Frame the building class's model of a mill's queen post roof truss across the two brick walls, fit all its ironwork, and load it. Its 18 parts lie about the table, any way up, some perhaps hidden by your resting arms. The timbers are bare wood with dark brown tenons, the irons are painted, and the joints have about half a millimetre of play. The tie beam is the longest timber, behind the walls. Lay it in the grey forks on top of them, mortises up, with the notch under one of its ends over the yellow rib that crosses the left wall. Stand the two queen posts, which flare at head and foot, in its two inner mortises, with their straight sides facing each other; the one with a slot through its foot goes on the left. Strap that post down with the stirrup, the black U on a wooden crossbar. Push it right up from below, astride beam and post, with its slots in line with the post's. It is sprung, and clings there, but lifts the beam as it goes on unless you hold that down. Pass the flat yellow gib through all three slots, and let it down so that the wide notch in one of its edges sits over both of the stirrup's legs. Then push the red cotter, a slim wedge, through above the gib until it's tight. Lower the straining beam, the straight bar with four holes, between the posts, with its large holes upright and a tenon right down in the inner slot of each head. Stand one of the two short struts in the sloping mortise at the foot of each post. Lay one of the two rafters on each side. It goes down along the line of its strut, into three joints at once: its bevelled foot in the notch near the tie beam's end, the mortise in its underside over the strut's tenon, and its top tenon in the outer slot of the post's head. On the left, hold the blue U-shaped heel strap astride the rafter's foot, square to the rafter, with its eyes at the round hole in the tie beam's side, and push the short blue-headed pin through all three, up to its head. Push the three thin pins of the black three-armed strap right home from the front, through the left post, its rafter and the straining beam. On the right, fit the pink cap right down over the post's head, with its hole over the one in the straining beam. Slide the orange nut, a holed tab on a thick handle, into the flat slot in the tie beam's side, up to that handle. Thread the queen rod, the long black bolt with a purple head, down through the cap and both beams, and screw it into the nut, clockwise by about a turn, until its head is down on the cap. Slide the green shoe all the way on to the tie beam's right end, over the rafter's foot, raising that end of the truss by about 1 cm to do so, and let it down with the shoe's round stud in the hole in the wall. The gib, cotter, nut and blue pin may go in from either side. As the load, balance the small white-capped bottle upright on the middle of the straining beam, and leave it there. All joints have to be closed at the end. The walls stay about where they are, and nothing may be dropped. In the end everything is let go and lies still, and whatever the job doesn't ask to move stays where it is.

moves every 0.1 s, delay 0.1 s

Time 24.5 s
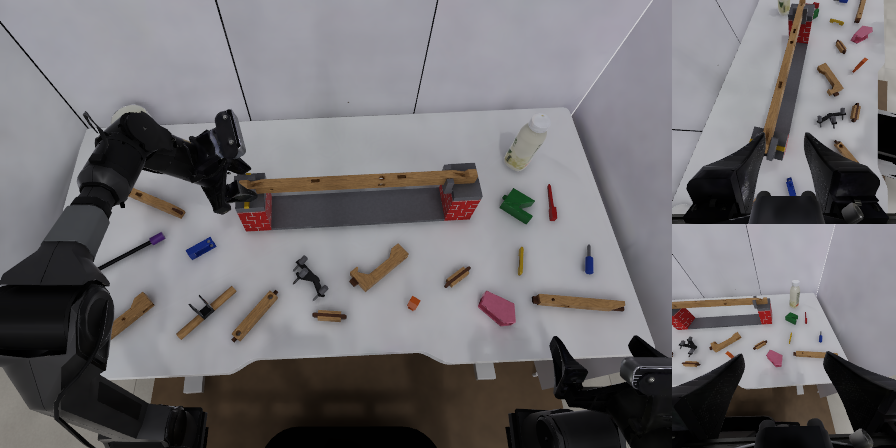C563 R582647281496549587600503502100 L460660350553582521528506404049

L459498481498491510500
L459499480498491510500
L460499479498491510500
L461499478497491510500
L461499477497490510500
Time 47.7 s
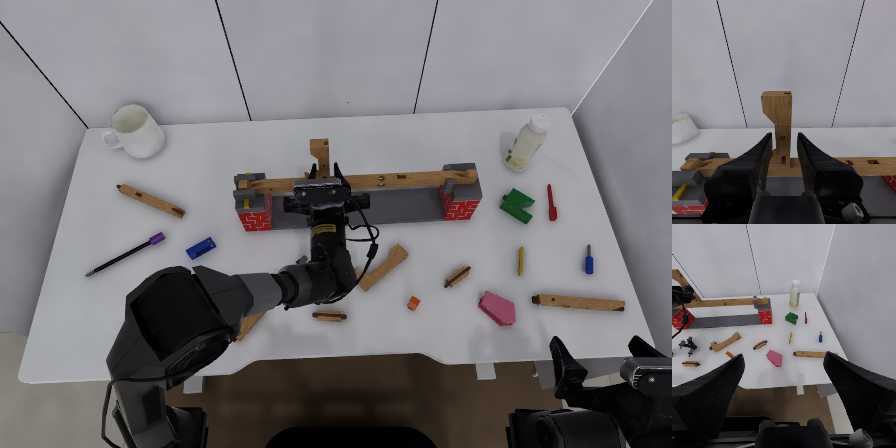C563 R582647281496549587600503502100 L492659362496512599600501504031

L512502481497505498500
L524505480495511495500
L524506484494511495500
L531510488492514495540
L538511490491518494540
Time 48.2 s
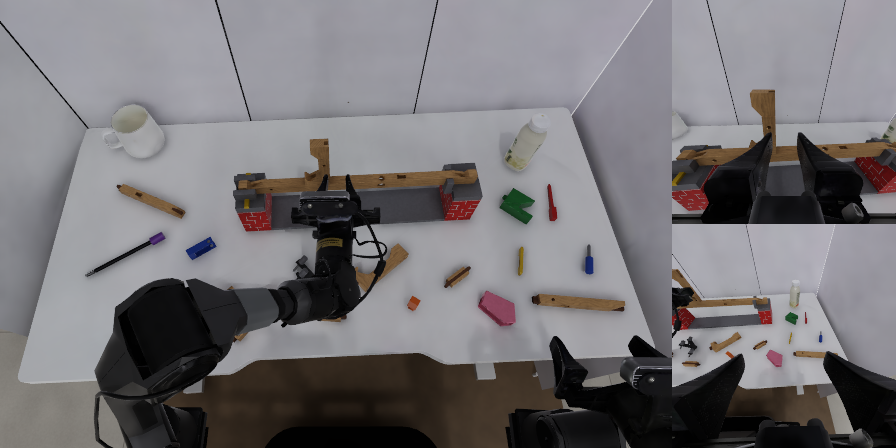C563 R582647281496549587600503502100 L498658354505515599600497496039

L530509493493514496531
L533509492493516495512
L537508491492518495500
L543509488490521495500
L545510486488522496500
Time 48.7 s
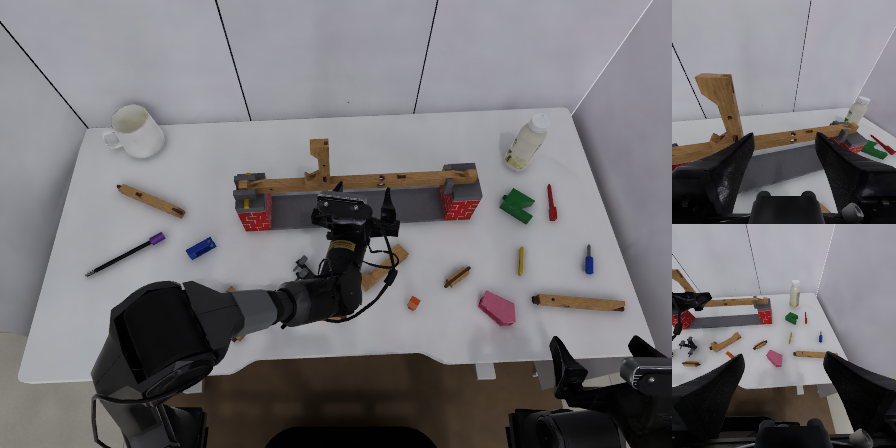C563 R582647281496549587600503502100 L510661351524522595597491478077

L542512483487522498500
L539513482487522499500
L534514480487521500500
L530515478486521502500
L524517478486520504500
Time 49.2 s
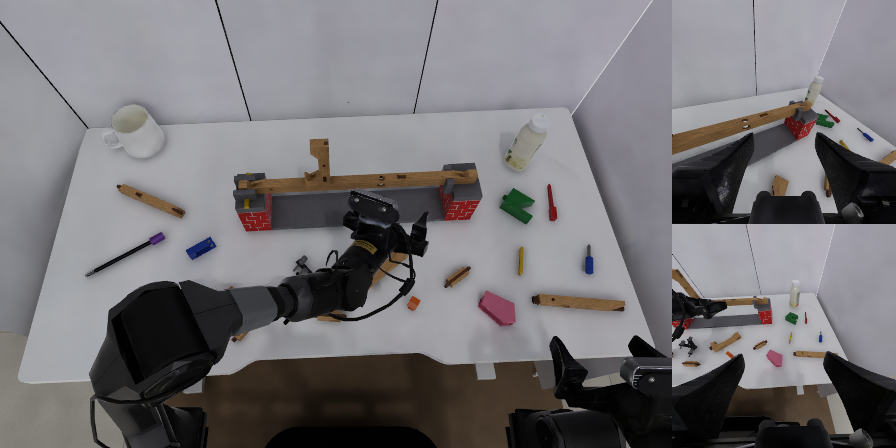C563 R582647281496549587600503502100 L529665343554536576584482449077

L520519477485519506500
L514520476485518508500
L510521476485517510500
L502523476485515513500
L497524477485514515500
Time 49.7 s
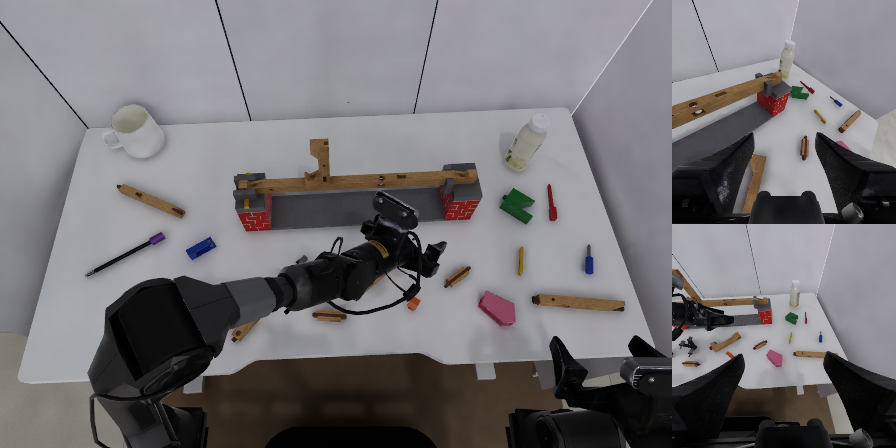C563 R582647281496549587600503502100 L537672332567554552570478432077

L489526479486513517500
L484526481486511518500
L476527484487509520500
L472527485487507521500
L466527488488505523500
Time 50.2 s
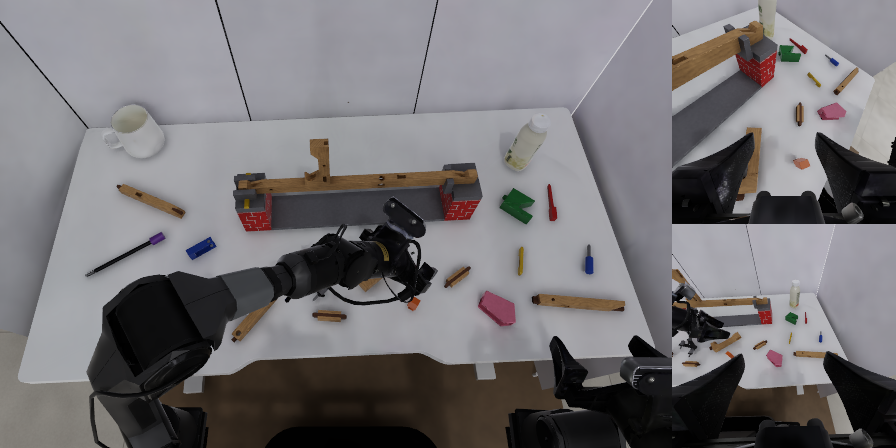C563 R582647281496549587600503502100 L534680324560575530562481424077

L463526491488504524500
L459526494489502524500
L459525496491501523500
L466520497493500518500
L471518499494499516500
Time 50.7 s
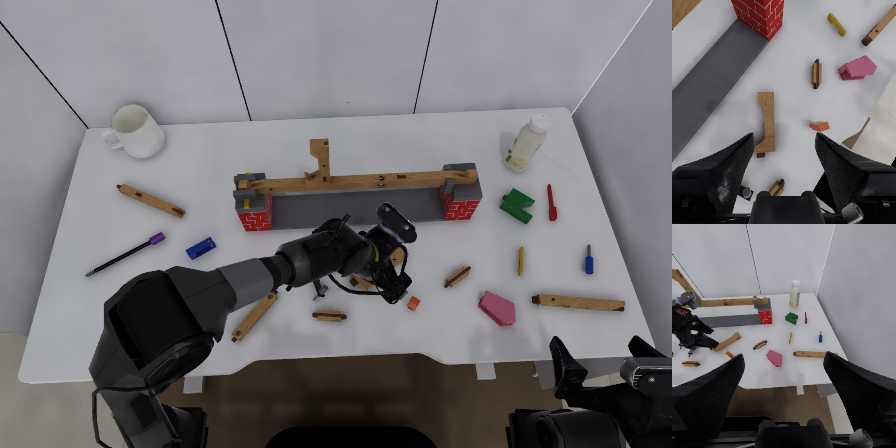C563 R582647281496549587600503502100 L521688321537591518561490421077

L474516501495498514500
L476515501495498512500
L478514501496498511500
L484511500496498508500
L487511500497498507500
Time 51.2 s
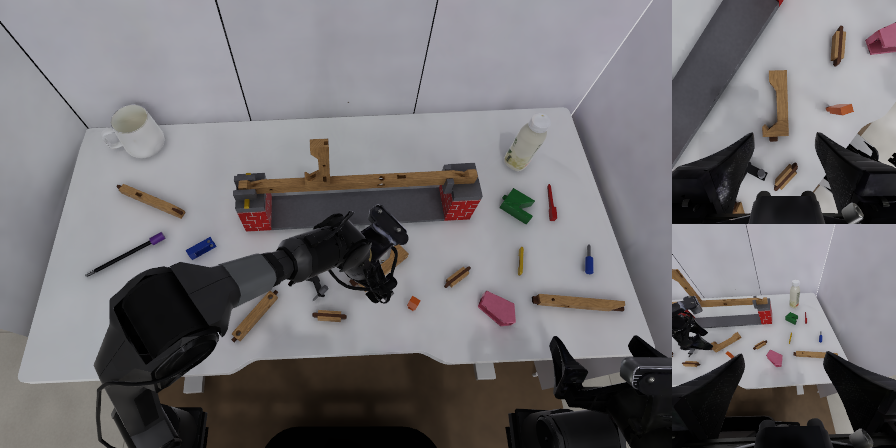C563 R582647281496549587600503502100 L514692321524596515562496421077

L488513500497498506500
L488514500497497506500
L487515500497497506500
L487515500497497506500
L487513499497498506500
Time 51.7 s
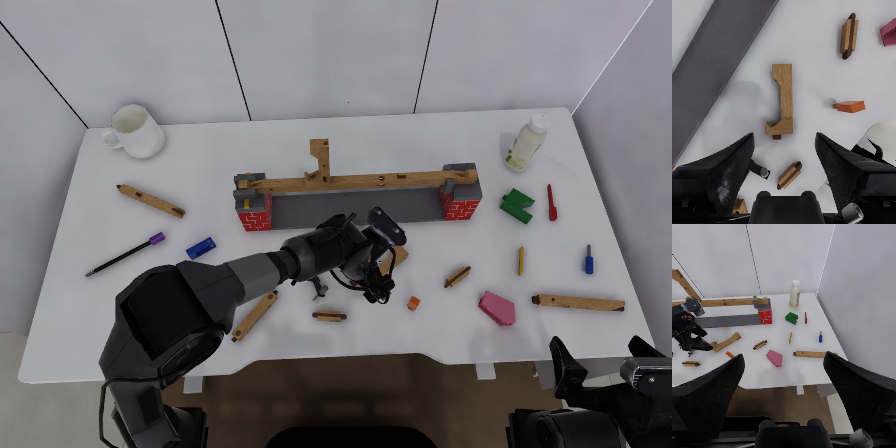C563 R582647281496549587600503502100 L512694322521597515562499422077

L489511499497498505500
L490510498496498504500
L490509498496498504500
L490509498497498504500
L491508498497498504500
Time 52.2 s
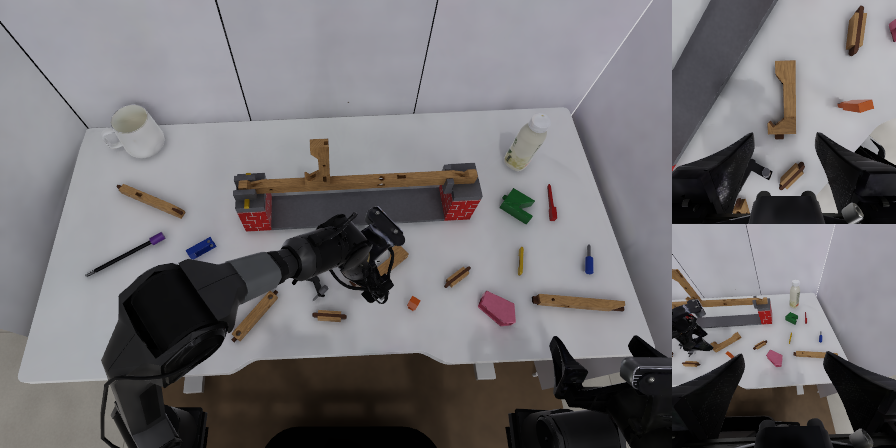C563 R582647281496549587600503502100 L511695322519597515563499422077

L493507498497499503500
L495505498498499502500
L497502499
hold
hold
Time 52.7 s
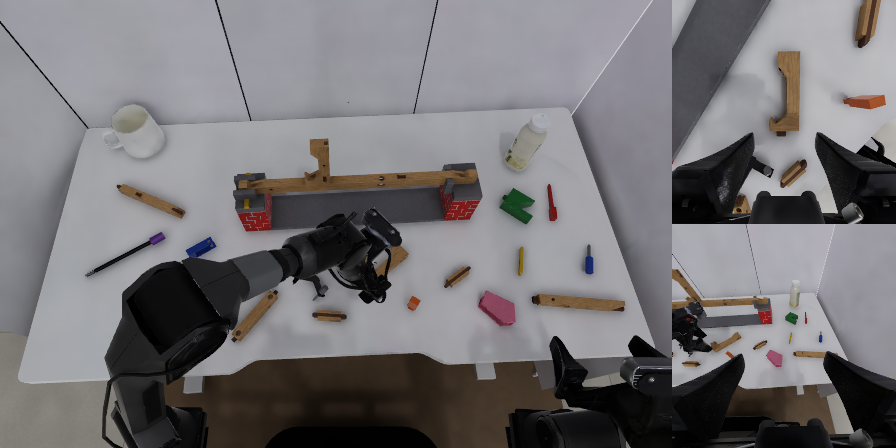C563 R582647281496549587600503502100 L509697322516598513564499423077

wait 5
L502508502500500500486
L504514504501500500486
L504516505501500500493
L506515505
L505513505
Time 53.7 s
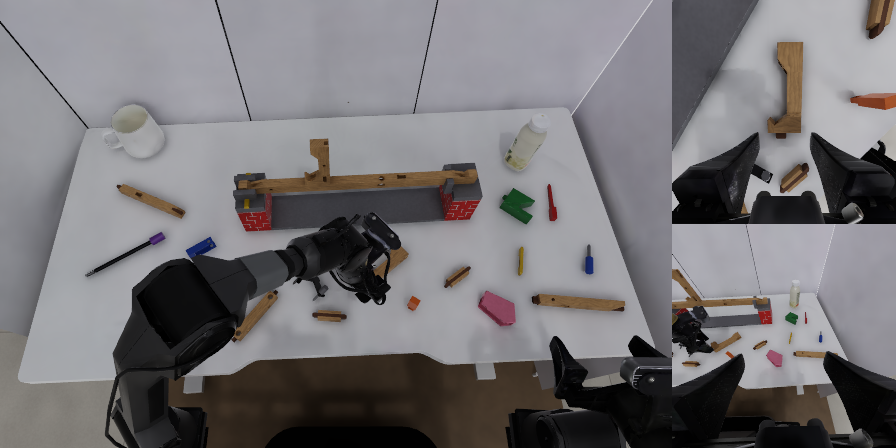C563 R582647281496549587600503502100 L509701321514598511564500423064

L505510504
L504509504
L504508504
L505509504
L504507504
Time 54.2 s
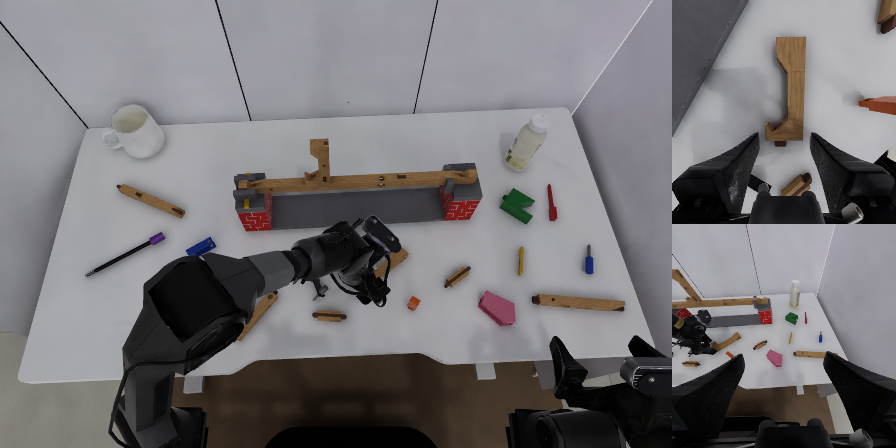C563 R582647281496549587600503502100 L509705322515598512564500423064

L504506504
L504506504
L504504504
L503503503
L503501503
